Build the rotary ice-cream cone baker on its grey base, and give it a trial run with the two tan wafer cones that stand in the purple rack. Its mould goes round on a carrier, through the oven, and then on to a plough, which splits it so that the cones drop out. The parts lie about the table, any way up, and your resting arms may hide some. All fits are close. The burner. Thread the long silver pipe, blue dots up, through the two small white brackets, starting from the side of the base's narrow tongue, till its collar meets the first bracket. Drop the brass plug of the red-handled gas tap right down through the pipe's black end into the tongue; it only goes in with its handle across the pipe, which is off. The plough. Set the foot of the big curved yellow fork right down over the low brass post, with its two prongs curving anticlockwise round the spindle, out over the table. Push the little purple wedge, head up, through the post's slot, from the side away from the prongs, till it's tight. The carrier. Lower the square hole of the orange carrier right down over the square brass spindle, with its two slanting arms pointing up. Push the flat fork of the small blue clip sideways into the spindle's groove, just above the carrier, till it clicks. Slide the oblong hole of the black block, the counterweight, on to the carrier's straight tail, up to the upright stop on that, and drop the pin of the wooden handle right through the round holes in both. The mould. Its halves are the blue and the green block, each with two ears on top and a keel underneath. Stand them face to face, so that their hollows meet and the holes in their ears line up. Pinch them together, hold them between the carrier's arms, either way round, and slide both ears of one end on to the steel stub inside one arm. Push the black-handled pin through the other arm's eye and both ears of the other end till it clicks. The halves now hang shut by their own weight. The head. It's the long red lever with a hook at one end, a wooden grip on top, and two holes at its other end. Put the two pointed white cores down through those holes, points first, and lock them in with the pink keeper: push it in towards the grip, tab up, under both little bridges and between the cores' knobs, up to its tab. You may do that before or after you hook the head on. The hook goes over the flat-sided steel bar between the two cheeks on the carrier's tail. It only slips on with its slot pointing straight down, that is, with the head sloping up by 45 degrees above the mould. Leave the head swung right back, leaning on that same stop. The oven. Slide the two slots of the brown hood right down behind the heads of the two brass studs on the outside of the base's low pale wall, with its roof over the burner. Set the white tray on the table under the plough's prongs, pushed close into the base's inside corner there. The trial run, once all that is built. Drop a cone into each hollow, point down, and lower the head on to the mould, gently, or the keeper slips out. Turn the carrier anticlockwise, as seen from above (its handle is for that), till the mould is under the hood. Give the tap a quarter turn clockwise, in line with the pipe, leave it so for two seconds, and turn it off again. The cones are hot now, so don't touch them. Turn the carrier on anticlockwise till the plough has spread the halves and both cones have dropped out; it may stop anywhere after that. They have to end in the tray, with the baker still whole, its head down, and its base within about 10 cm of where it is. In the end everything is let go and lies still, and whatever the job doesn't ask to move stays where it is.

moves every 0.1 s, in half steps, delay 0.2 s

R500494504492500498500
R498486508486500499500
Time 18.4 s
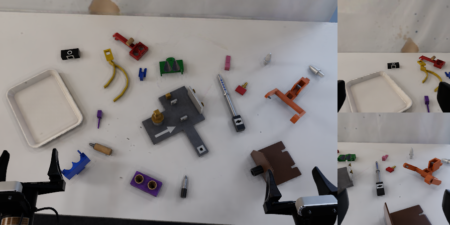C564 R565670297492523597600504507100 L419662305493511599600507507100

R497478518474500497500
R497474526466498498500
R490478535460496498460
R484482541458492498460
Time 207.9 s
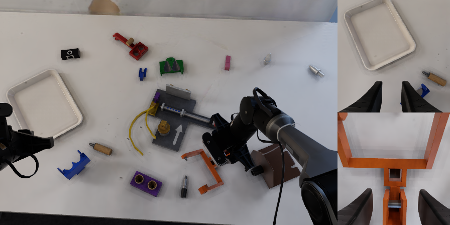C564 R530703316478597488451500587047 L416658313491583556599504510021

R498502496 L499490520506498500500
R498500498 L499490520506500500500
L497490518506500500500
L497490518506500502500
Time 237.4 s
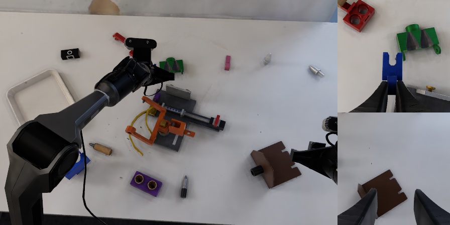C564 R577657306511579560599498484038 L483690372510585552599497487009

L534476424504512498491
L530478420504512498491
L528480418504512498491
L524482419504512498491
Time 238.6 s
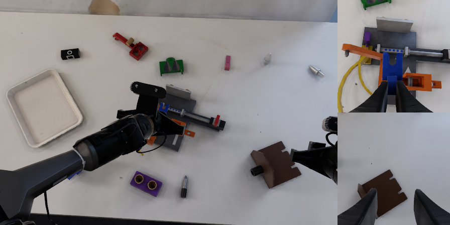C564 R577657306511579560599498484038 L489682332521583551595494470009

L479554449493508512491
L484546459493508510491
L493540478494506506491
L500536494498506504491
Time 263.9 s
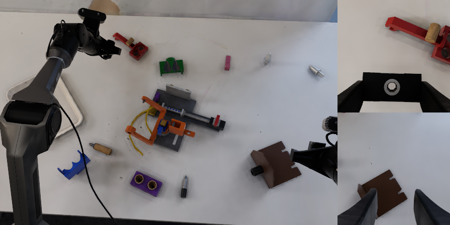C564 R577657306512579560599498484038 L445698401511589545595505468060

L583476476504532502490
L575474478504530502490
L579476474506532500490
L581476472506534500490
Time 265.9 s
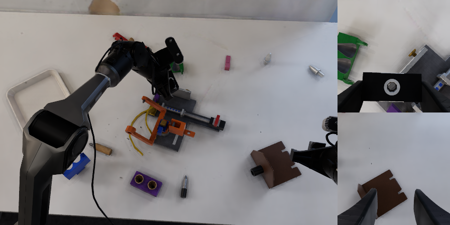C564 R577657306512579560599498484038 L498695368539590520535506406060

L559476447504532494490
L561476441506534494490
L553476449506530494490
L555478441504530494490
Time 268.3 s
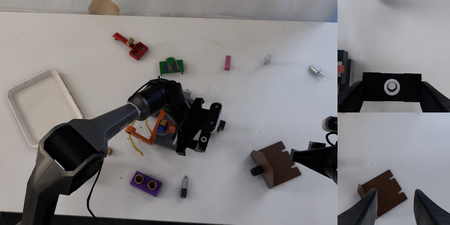C564 R577657306512579560599498484038 L519703326543589484466499406060

L502492508
L506488508
L508488508
L508486508
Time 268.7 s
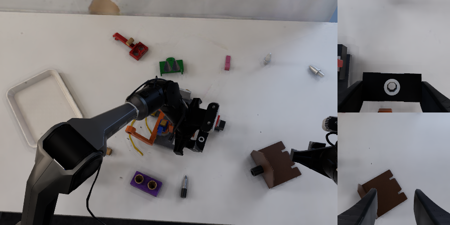C564 R577657306512579560599498484038 L517703327543589484466499406060

L508486508
L508486508
L508486508
L508486508
L506488508
L504492506
L504496506
L502496504
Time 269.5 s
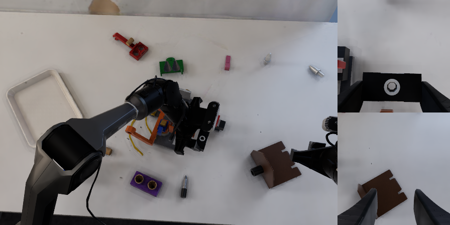C564 R577657306512579560599498484038 L518702327544588484467500406060

L502496504
L502496504
L502496504
L502496504
L502498504
L502498504
L502496504
L502498502
L502498502
L500496504
L496496506500500498490
L494496508
L492496506500502496490
L494496504
L496498500
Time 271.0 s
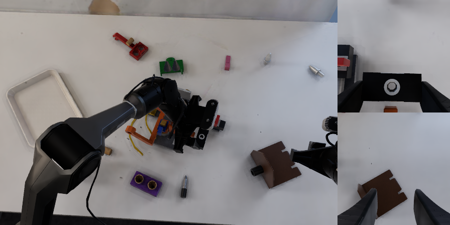C564 R577657306512579560599498484038 L517702329546588485467501405060

hold
L498502496
L498502494
L498502494
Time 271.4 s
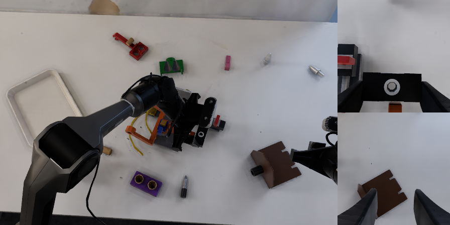C564 R577657306512579560599498484038 L517701329547587485467502406060

L498504494
L498504496
L498504494
L498504494
L498504494
L498504494
L498504494
L498504496
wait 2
L496502498
L494502498498500502490
L492500498500498504490
L490500501
L488504501
L490508503
L490506505
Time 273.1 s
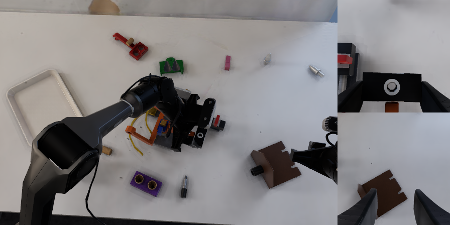C564 R577657306512579560599498484038 L516701329546587485467501406060

L490504505
L488502505
L488500505
L492500504
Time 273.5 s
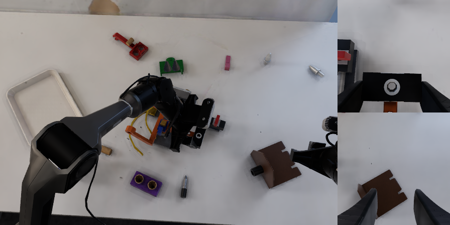C564 R577657306512579560599498484038 L515702329546588485468500405060

L494500502
L496500502
L496500502
L496502502
L496500502
L496500502
L496500502
L496502502
L496502502
L496500502
L496502502
L496502502
L492500502500502502508
L488502505
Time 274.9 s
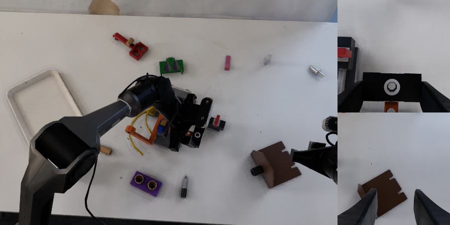C564 R577657306512579560599498484038 L515701329546588485468501405060

L486500505
L484500503
L484500501500504502500
L482500501
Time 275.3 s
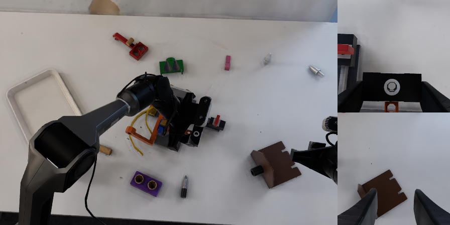C564 R577657306512579560599498484038 L513702330546588486468501405060

L488500501
L492500498
L494500498
L494500498
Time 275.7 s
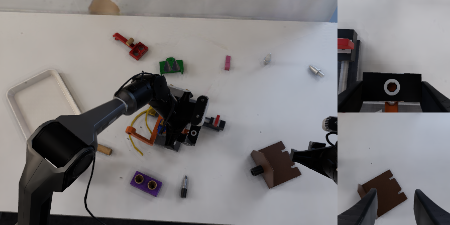C564 R577657306512579560599498484038 L512702331546588485468501405060

L496500498
L496500498
L496500498
L496500498
L496500498
L496500498
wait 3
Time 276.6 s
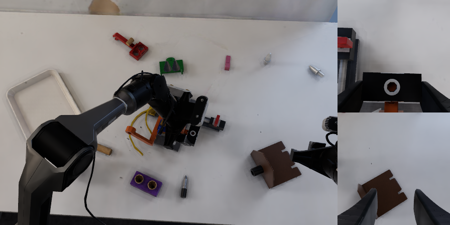C564 R577657306512579560599498484038 L511702330545588485467501406060

L494500502
L488500505
L486500507
L484500505
L484502505
L488502503
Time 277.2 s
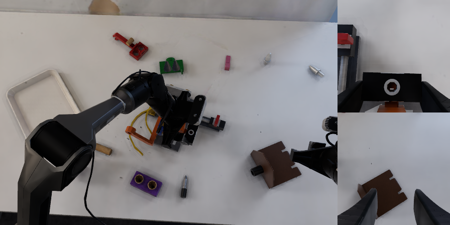C564 R577657306512579560599498484038 L510701331545588485467501406060

L494502502
L496500502
L496500502
hold
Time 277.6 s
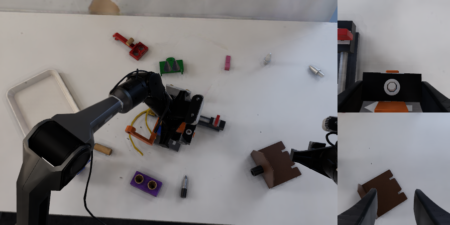C564 R577657306512579560599498484038 L509701331545588484466501406060

L496500502
L496502502
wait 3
L496502502
hold
hold
L498502502500496500514
L498502502500496500512
L500504502500498500506
L504510496
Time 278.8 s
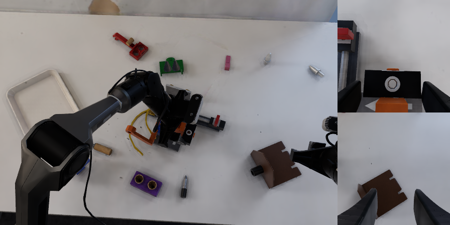C564 R577657306512579560599498484038 L508700332546588486467502406072

L506512494
L506512494
L496492496
L484472499
L480444507500496500500
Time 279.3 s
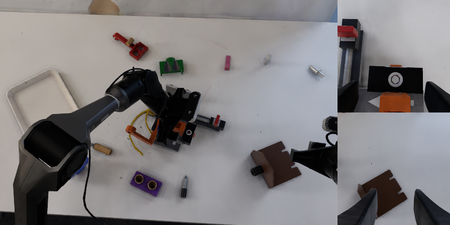C564 R577657306512579560599498484038 L507699333546588486468502405072

L483426513502490500500
L485442511498478506500
L484466507493466510500
L480492501485460515495
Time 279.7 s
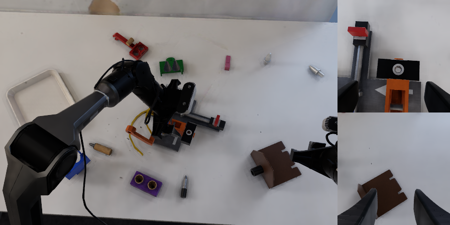C564 R577657306512579560599498484038 L504688336548587491473504404072

L480504497483458515495
L478510493483458515495
L476512491483456515495
L476512493483456515495
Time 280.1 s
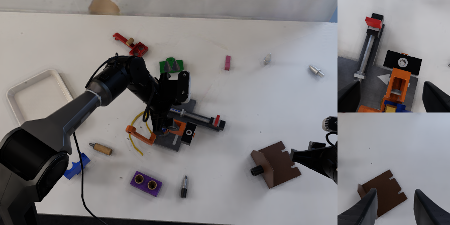C564 R577657306512579560599498484038 L500684336544590495496496400066

L476510495483456515495
L478510497485454513495
L476510497487454513495
L476510497487454513495
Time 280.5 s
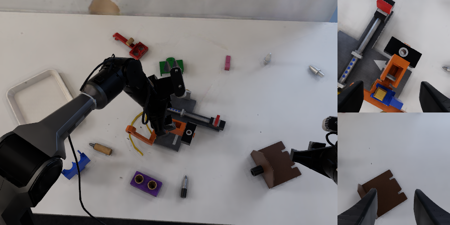C564 R577657306512579560599498484038 L496684336539592498521488403059

L476508501489454513495
L478508501491454511495
L478508501491454511495
L478508501491454511495
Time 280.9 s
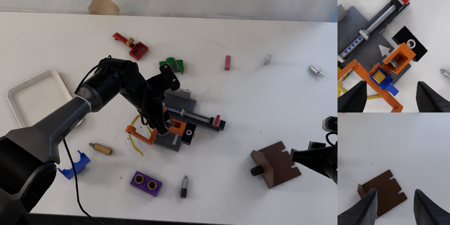C564 R577657306512579560599498484038 L491683335533594501546484413052

L476506503493452510495
L476506501492452508495
L476506501494452508495
L478506503494452506495
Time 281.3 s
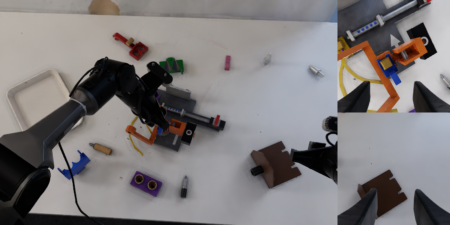C564 R577657306512579560599498484038 L486682335528596504569483429045

L478506505496452506495
L478506505496452506495
L478504505498452506495
L478504505498454506495
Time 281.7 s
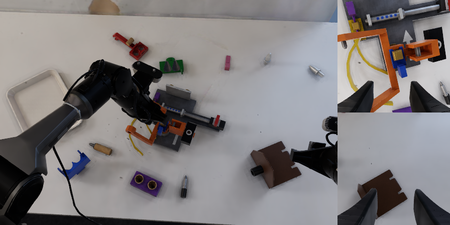C564 R577657306512579560599498484038 L482681335523597508586484451038

L478504505498454504495
L478504505500452504495
L478502503500452504500
L478502505500452502500
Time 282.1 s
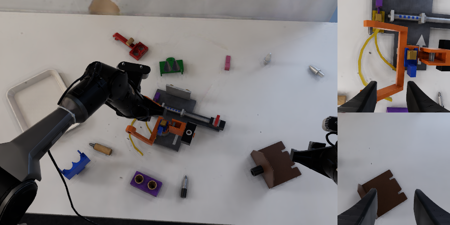C564 R577657306512579560599498484038 L478680335518598512596485476030

L478502505502454502500
L478502505502454502500
L478502505502454500500
L478500507504452500500
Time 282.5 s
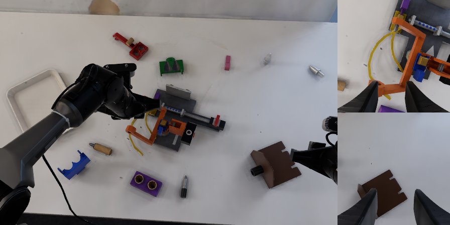C564 R577657306512579560599498484038 L473678336513598516599486503030

L480500507504452500500
L480500507506452500500
L478500507506454498500
L480500505506454498500
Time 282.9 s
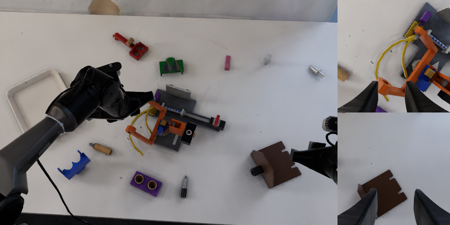C564 R577657306512579560599498484038 L468677336509597521594485531030

L480498505506456498500
L480498507508454496500
L480498507508454496500
L480498507508454496500
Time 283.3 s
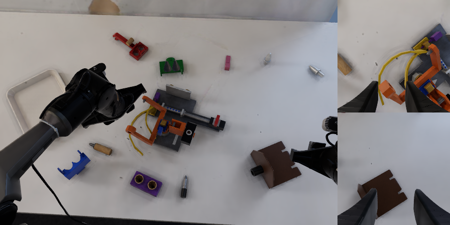C564 R577657306512579560599498484038 L464675336505597525582482554030

L480498507510456495500
L478498505510456493500
L480498505510456493500
L480502505510456493500
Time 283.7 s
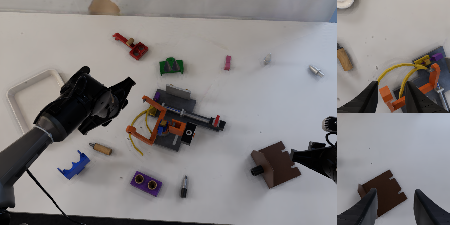C564 R577657306512579560599498484038 L460673336500595530564477573030

L478506505510456493500
L476536495500464502500
L475562485490472509500
L479570481487482513500
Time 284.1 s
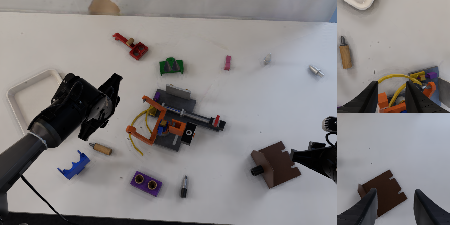C564 R577657306512579560599498484038 L455673335496594533543472586030

L479580475481490515500
L478586471477496517500
L478592467475500519500
L487568477483502515500
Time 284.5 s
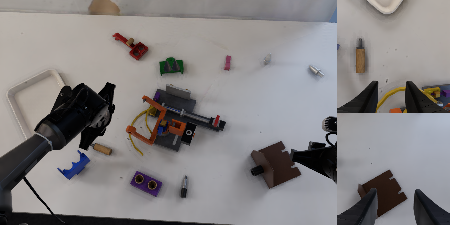C564 R577657306512579560599498484038 L451683331488596524536482592030

L487562479485502513500
L487558481485502513500
L485560481485504513500
L485556483487504513500
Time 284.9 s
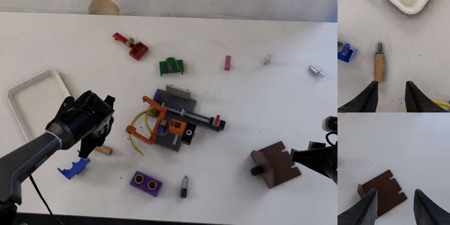C564 R577657306512579560599498484038 L448692326482597514536493593030

L489550491492504508500
L492544496494504506500
L494540500496502506500
L496536502498502506500
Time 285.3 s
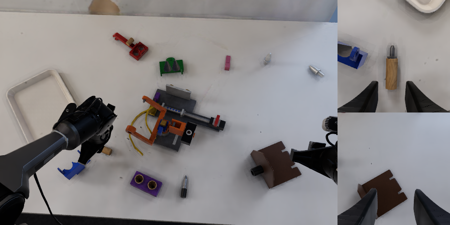C564 R577657306512579560599498484038 L446698324479597510537499593030

L496532502498502506500
L496532500
L496534500
L496534500
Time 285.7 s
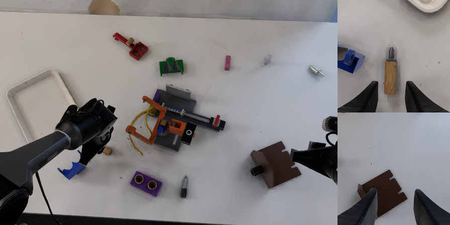C564 R577657306512579560599498484038 L445700324478597510537498593030

L496528500
L498522500
L498518500
L498518498496504504500
